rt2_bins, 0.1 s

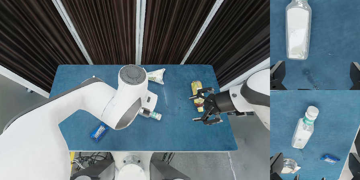R 381 -265 270, -1 58 -82, -100 0 1, 85. L 395 -3 196, 0 0 -100, -95 31 0, 85. Camera 233 -11 794, 40 1 -92, 3 -100 1

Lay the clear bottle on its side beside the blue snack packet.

0 131 127 125 136 128 128 0 132 113 115 128 128 125 0
